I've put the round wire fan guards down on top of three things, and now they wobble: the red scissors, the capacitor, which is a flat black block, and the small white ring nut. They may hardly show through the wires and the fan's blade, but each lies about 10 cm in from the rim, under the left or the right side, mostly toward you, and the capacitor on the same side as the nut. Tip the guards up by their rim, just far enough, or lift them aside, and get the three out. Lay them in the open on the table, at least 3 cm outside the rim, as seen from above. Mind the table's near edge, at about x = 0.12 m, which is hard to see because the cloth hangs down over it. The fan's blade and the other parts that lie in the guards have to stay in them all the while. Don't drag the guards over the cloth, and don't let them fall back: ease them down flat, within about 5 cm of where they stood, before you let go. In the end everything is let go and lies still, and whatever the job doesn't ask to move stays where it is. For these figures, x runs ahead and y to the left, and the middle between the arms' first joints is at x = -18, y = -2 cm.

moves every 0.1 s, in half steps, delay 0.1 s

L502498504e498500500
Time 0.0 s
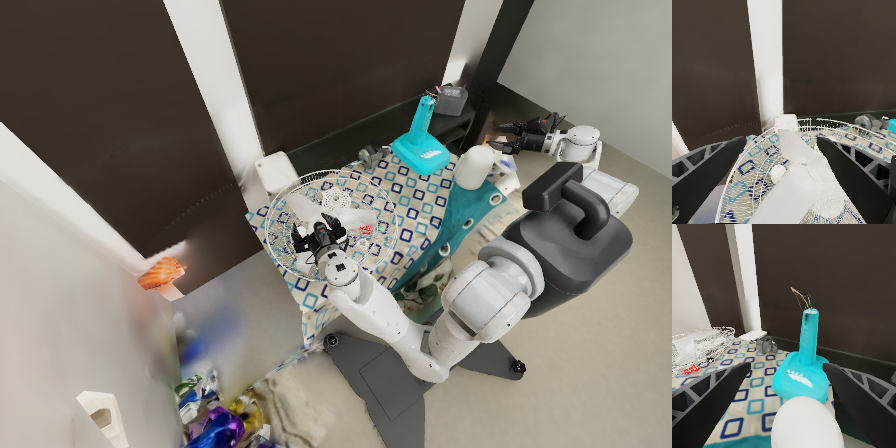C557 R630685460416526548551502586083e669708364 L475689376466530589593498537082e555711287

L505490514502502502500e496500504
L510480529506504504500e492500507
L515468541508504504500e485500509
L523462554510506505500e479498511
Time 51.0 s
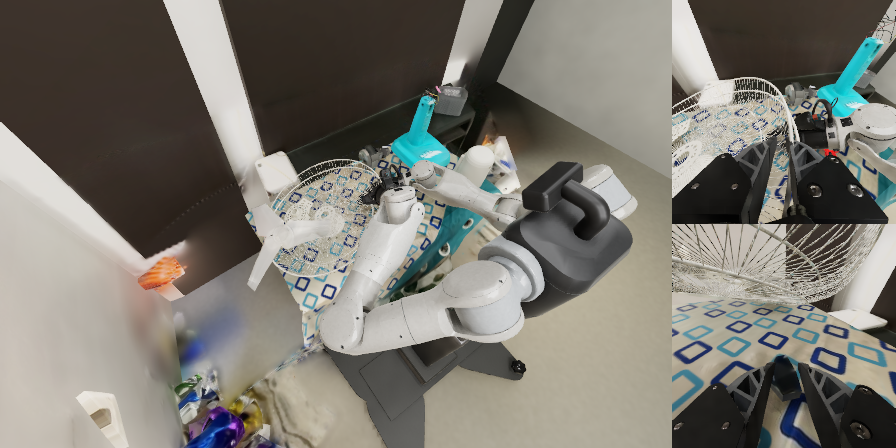C557 R519740432410543491490500599028e639705390 L531695411495561579598486517010e502674293

R518496527500514500490
R518498525500516500490
R518498527500516500490
R517500523500514500490
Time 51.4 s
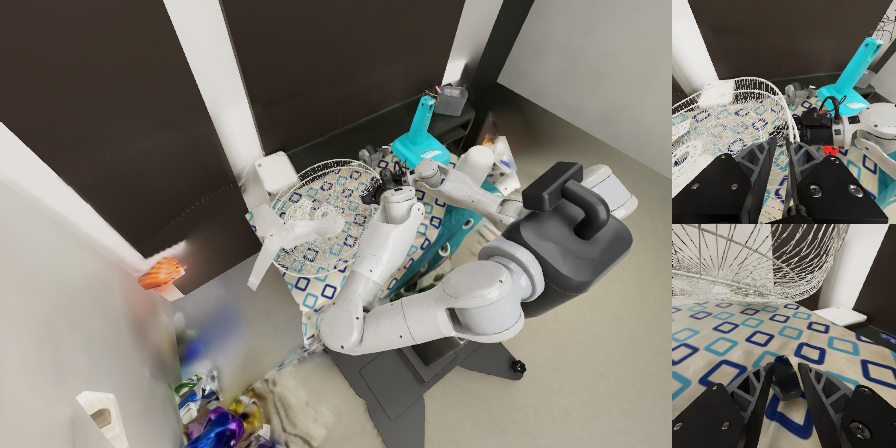C557 R522740437410544499499500600028e641706388 L531695411495561579598486517010e502674293

R516498525500514502490
R516498525500516502490
R516498525500516500490
R516496525500514500490
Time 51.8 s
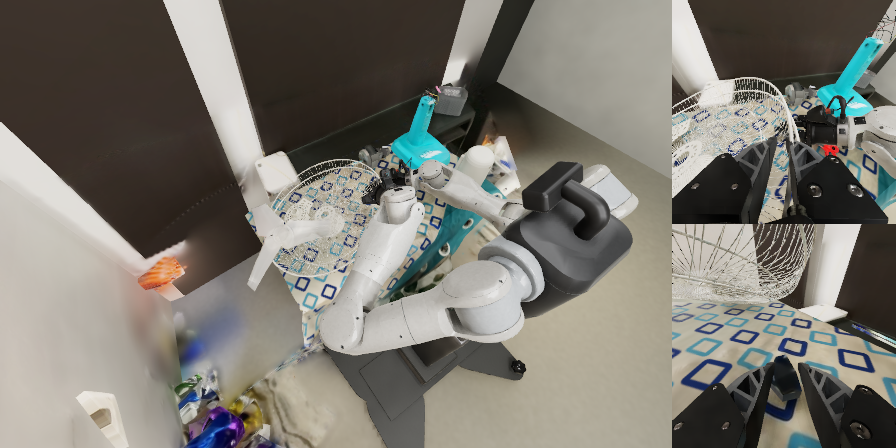C557 R525740442410543508509500600028e643707386 L531695411495561579598486517010e502674293

R516496525500514500490
R517498523500514500490
R517498523500514502490
R516498527500516502490
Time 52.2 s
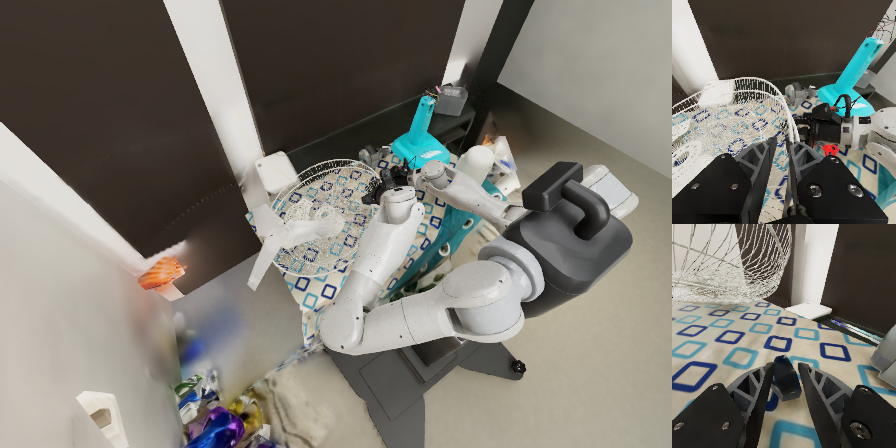C557 R529739447412543518520500598028e644708383 L531695411495561579598486517010e502674293

R516498525500516500490
R515498521500514500490
R517498523500514500490
R516498525498514500490
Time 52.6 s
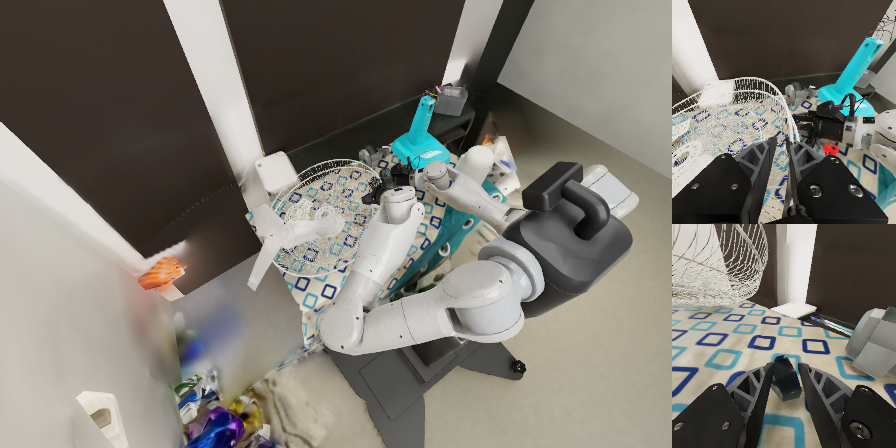C557 R532739452414543528530500595028e644709381 L531695411495561579598486517010e502674293

R516498525500514500490
R515498523500514502490
R515500519500512500490
R511500515500508500490
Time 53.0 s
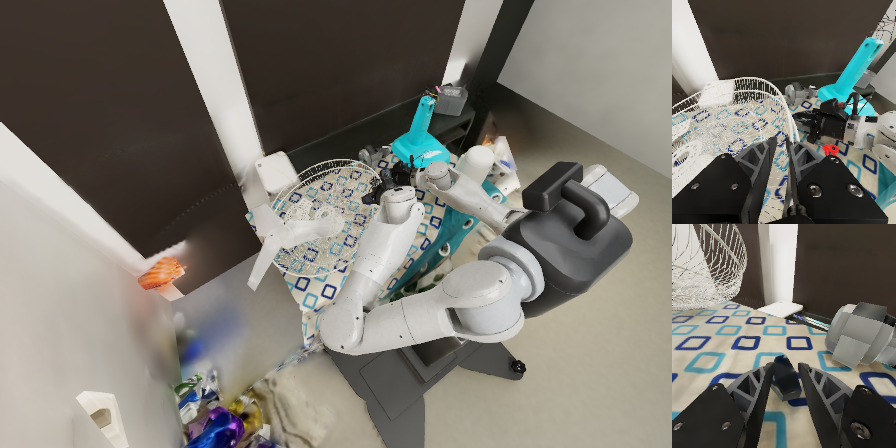C557 R535739456417543535539500592028e644709379 L531695411495561579598486517010e502674293

R507504510
R507510510500504500490
R507514510
R505512508
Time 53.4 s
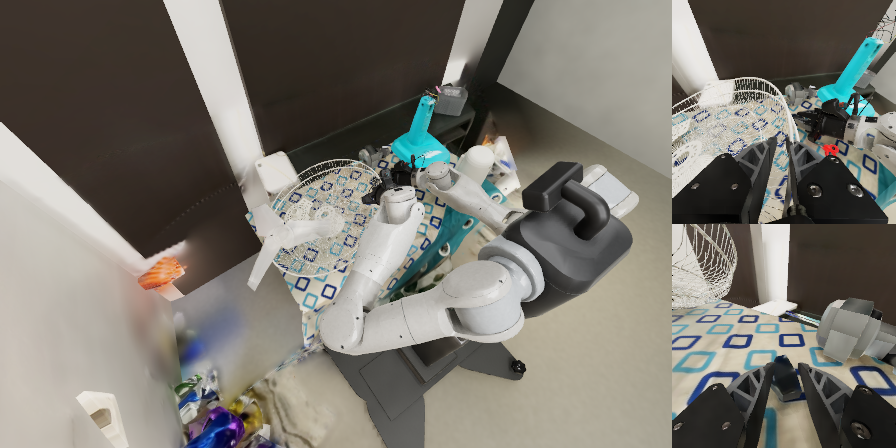C557 R537740459419544538542500591028e644710378 L531695411495561579598486517010e502674293

R505510508
R505506508
R505504510500502502490
R505504510
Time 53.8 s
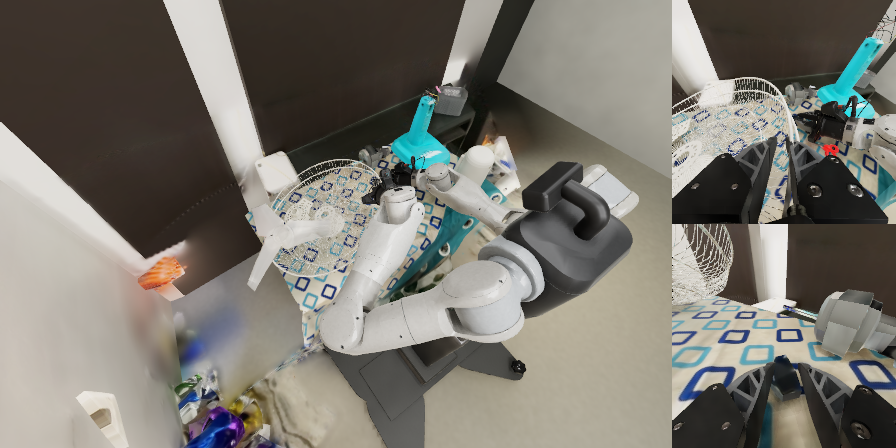C557 R537743460419544538543500590028e644710379 L531695411495561579598486517010e502674293

R503504508
R501504508
R502500506
R502500506
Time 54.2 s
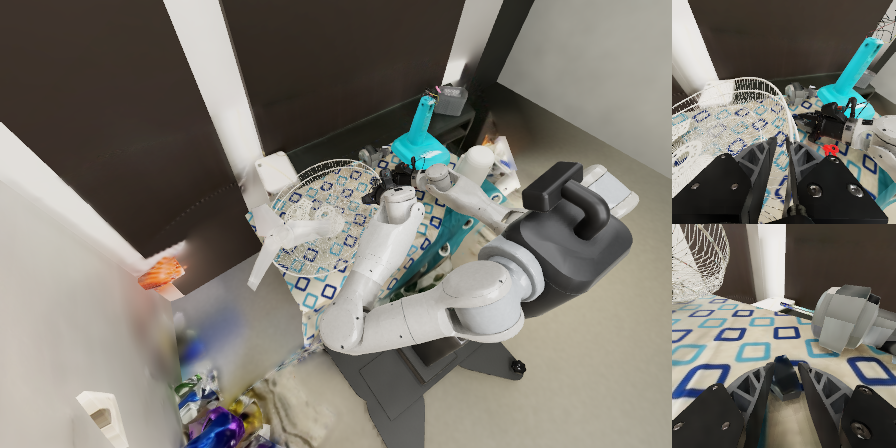C557 R538744461419544539543500590028e644709379 L531695411495561579598486517010e502674293

R502502506
R502506506
R502506504
R502504504
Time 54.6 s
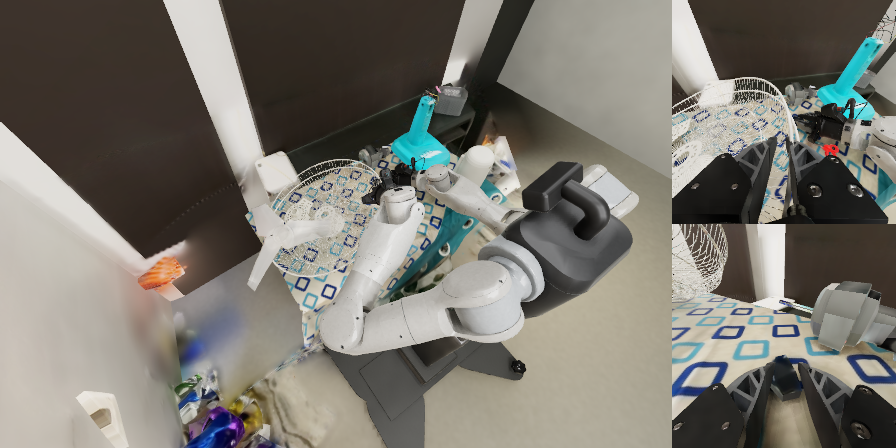C557 R538746461419543539543500590028e644709379 L531695411495561579598486517010e502674293

R502504504
R502506504
R502502504
R500500504
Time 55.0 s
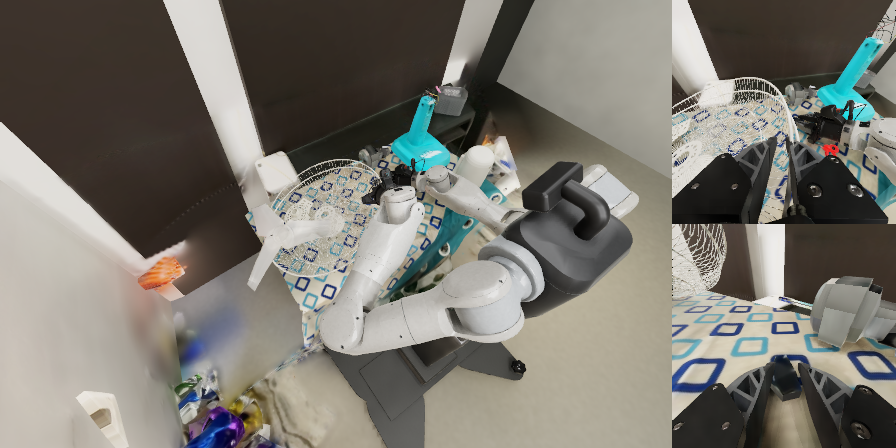C557 R538747461419543539543500590028e644709379 L531695411495561579598486517010e502674293

hold
hold
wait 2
R502498502500502500530
R502498502500502500530
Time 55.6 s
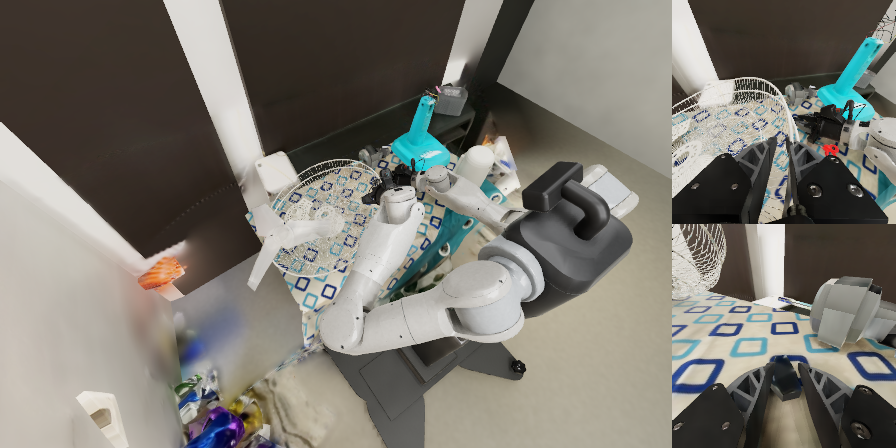C557 R538747462419543539543500590028e644709379 L531695411495561579598486517010e502674293

R500498500500502500524
R500500498500500500505
R506490496
R514480495
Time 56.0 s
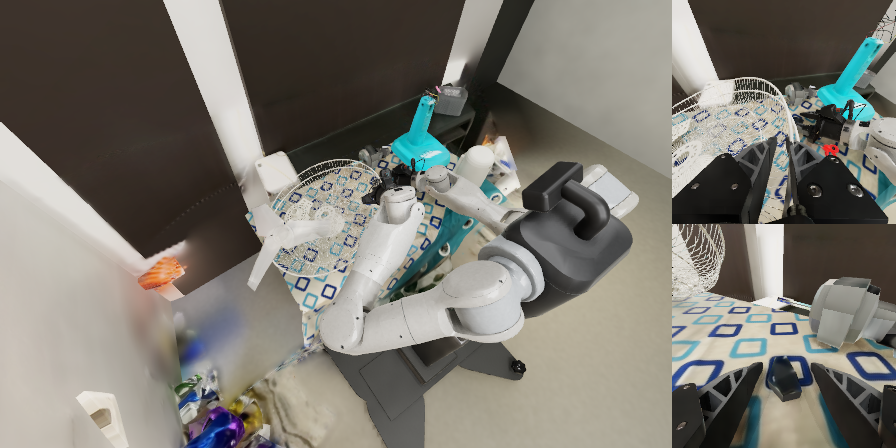C557 R538746462419543539544500590056e644709379 L531695411495561579598486517010e502674293

R518474493
R512482495
R510482495
R512478495
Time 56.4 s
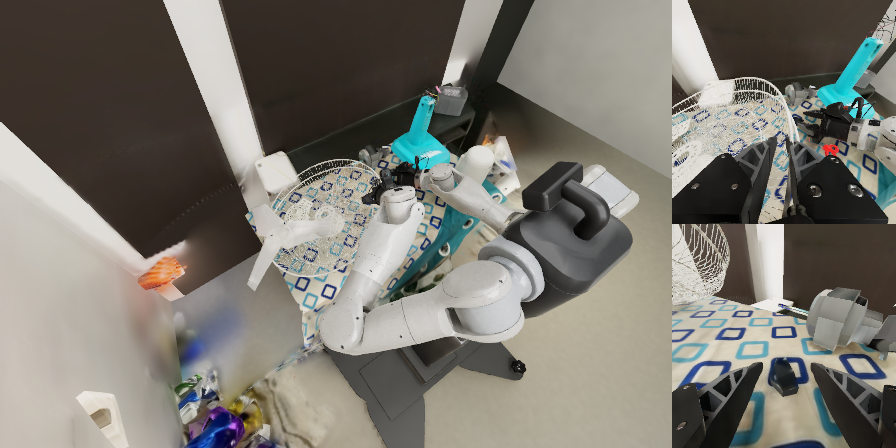C557 R541742460419543539544500590056e647710377 L531695411495561579598486517010e502674293

R514472495
R514472495
R512472495
R510480497
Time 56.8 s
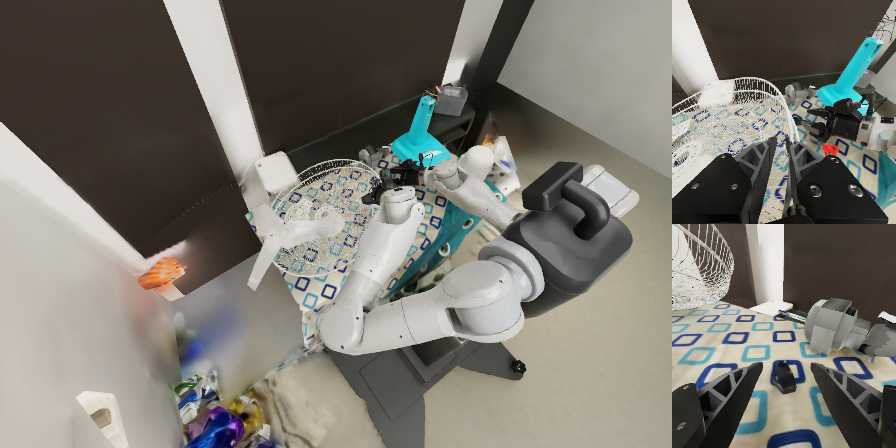C557 R543737459419543539544500590056e649710376 L531695411495561579598486517010e502674293

R508478499
R508474497
R506468498
R506470496
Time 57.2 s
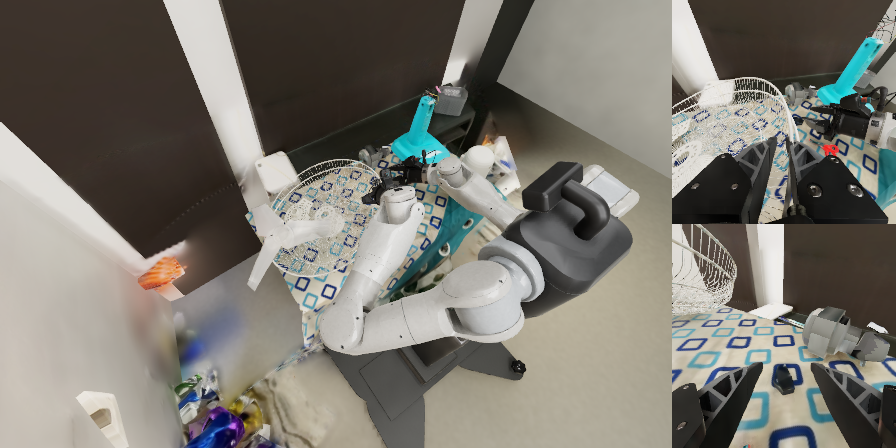C557 R545732458419543539544500590056e651710376 L531695411495561579598486517010e502674293

R508470499
R508474499
R506472498
R506472496
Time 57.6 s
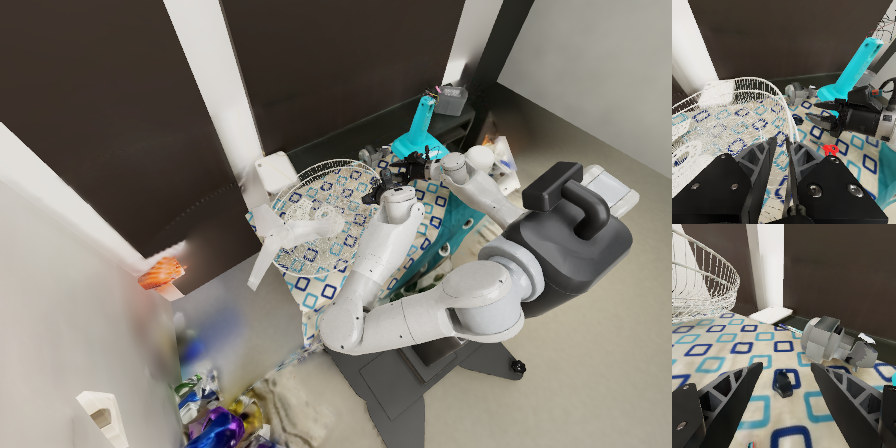C557 R546727458419543539544500590056e652710376 L531695411495561579598486517010e502674293

R506470496
R506476498
R504488500
R502496500
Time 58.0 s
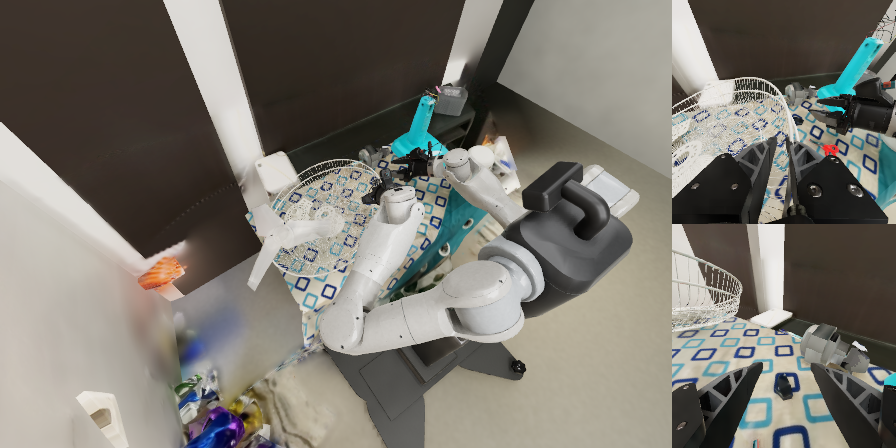C557 R547722457419543539544500590056e652710377 L531695411495561579598486517010e502674293

hold
hold
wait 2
L510516499502500506490
L520532497501500512490
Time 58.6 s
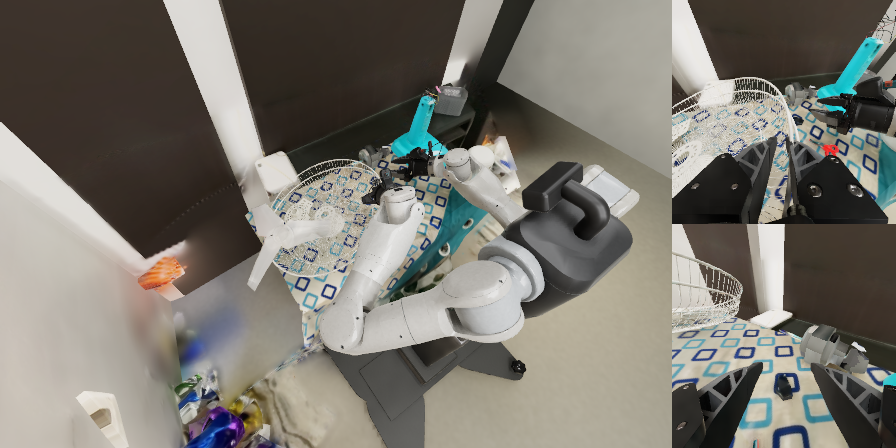C557 R547722457419543539544500590056e652710377 L531695411495561579598486517010e502674293

L530542496501502512490
L532542496501502512490
L530542496499502512490
L530542498499502512490
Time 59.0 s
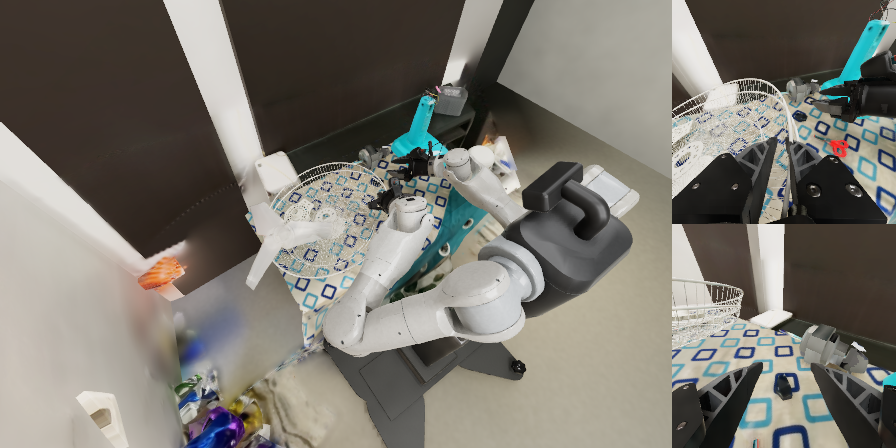C557 R547722457419543539544500590056e652710377 L535703410487559580598498518010e504678294

L528542498501502512490
L528544498501502512490
L526544498501500512490
L526544498501500512490
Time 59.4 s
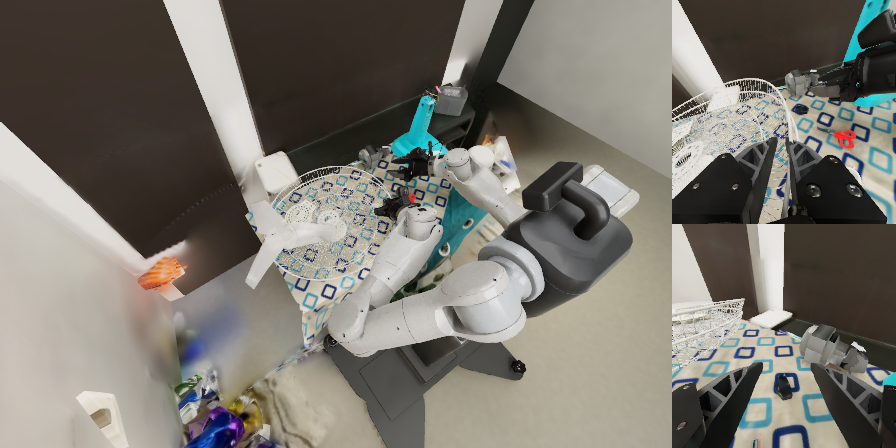C557 R547722457419543539544500590056e652710377 L539711410482557580598507517010e507683296

L524544497501502512490
L524544497501502510491
L520542499501502510491
L518536499500502508491
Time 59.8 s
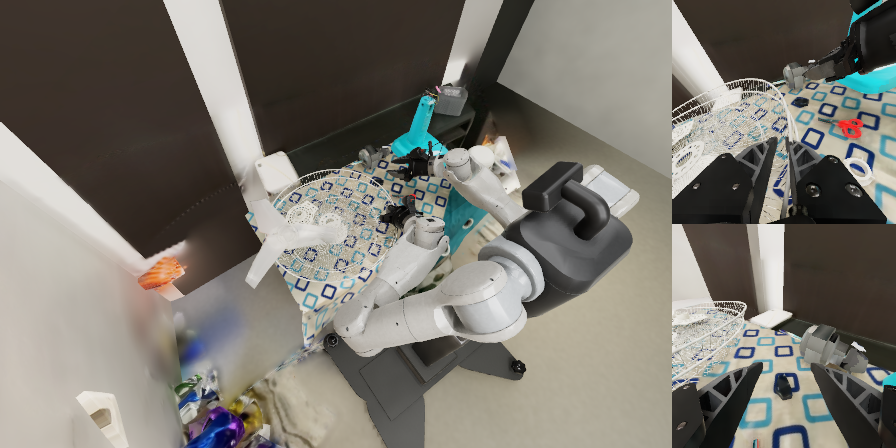C557 R547722457419543539544500590056e652710377 L543721409475553581597517518009e510687298

L516528499500502506490
L514524499500502506490
L514522499500502504490
L512516501500500504490
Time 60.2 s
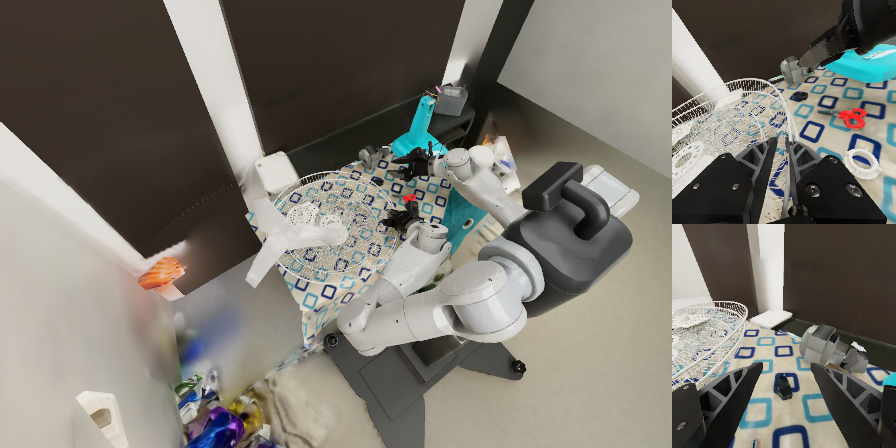C557 R547722457419543539544500590056e652710377 L544726409473552581596523518010e512689299

L510512501
L510512499
L510514499500502502491
L512516499
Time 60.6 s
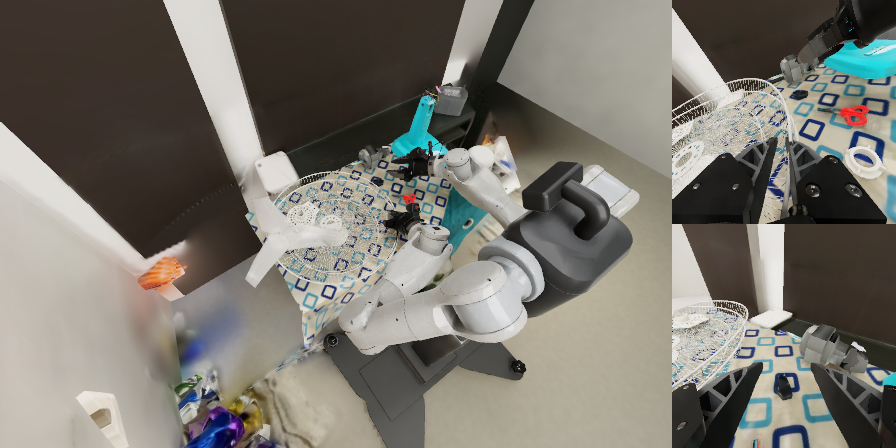C557 R547722457419543539544500590056e652710377 L545728410471551581595525518009e513690300

L510514499500502502490
L510510499
L508506499
L508504499
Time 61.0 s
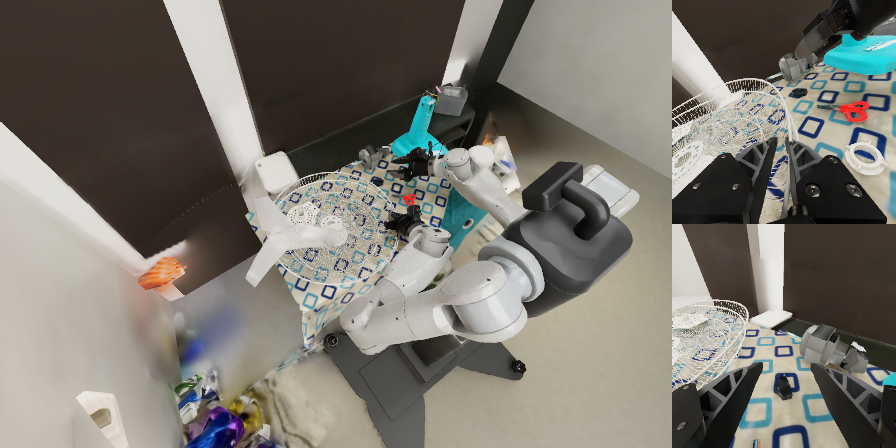C557 R547722457419543539544500590056e652710377 L545730410470550581594527518010e514691300

L508504499
L508504499
L508504499
L508504499
L508502499
L506502498
L506502498
L506502498
L504502498
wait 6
L500502500500500500540
L500502500500500500540
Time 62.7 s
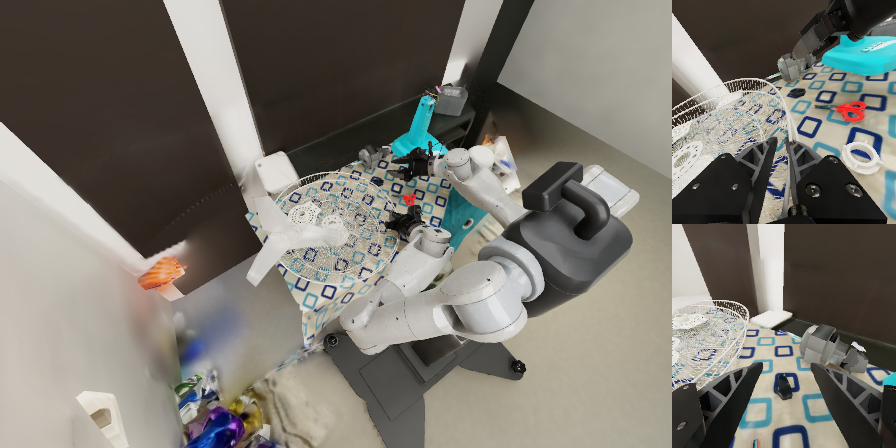C557 R547722457419543539544500590056e652710377 L546730409471550581595526517014e514691300

L494498500500498502532
L488488507504498504513
L493466510
L500450508
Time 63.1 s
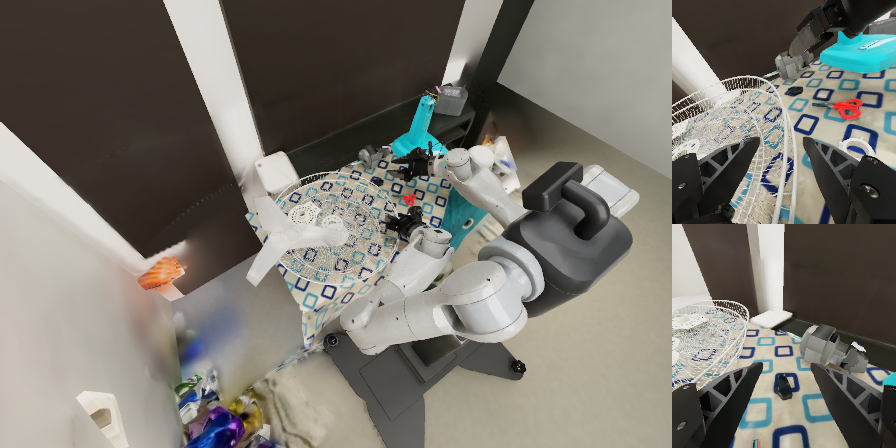C557 R547722457419543539544500590056e652710377 L547730409471551581595527517050e514691300

L501428512
L499418514
L497420514
L495430512
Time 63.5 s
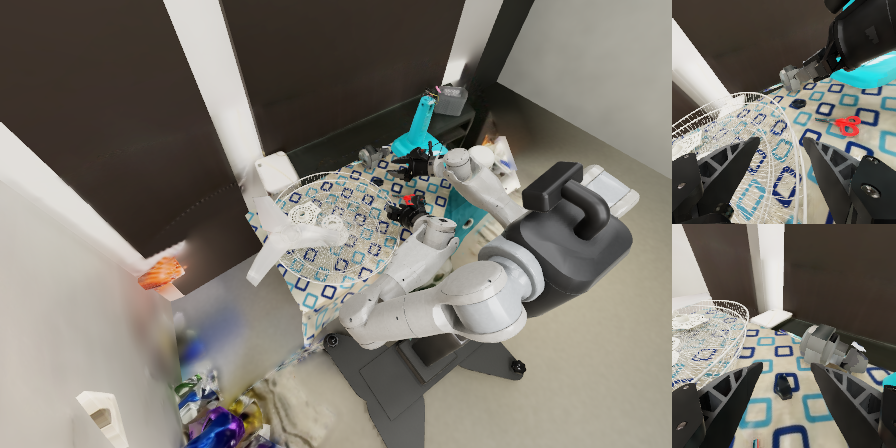C557 R547722457419543539544500590056e652710377 L547717411471551581595527517051e513690303

L496460508
L498482506
hold
hold
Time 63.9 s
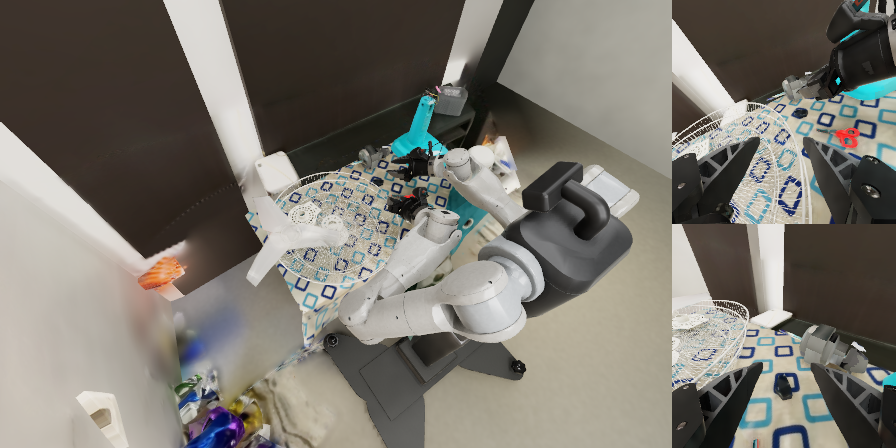C557 R547722457419543539544500590056e652710377 L546711412471550582595527517051e513690305

hold
hold
hold
hold
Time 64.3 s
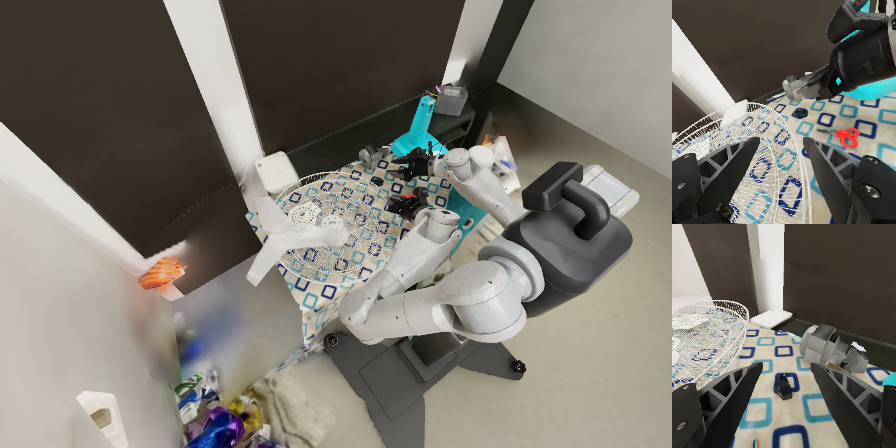C557 R547722457419543539544500590056e652710377 L546711412471550582595527517051e513690305

hold
hold
hold
hold
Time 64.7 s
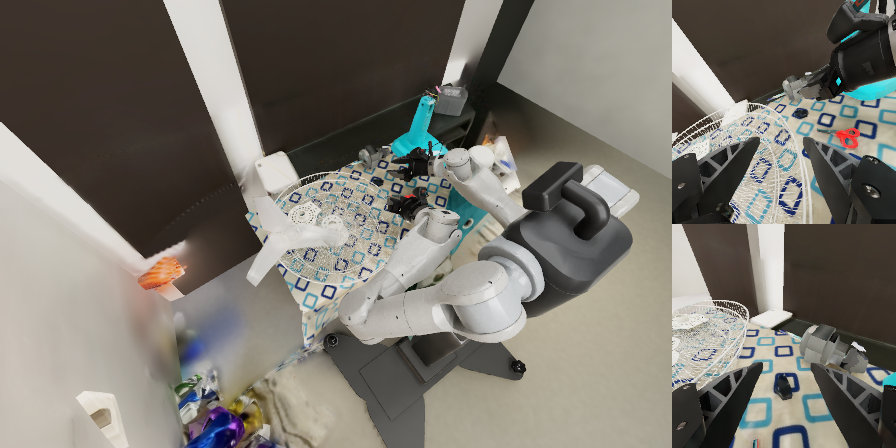C557 R547722457419543539544500590056e652710377 L546711412471550582595527517051e513690305

hold
hold
hold
hold
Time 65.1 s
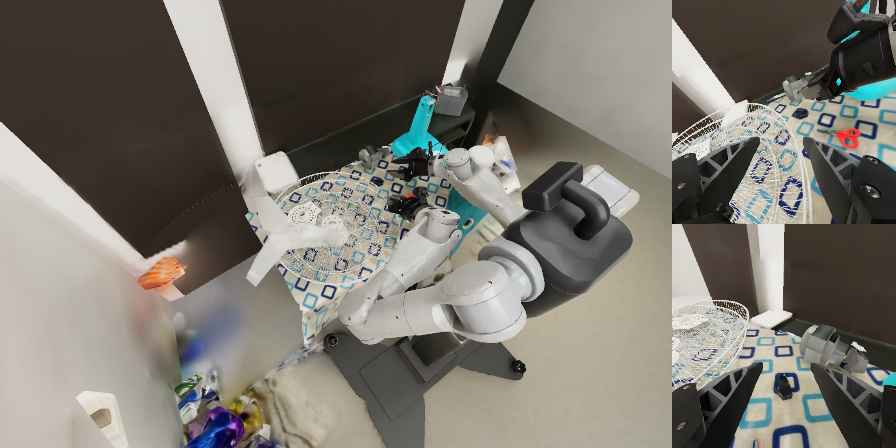C557 R547722457419543539544500590056e652710377 L546711412471550582595527517051e513690305

done
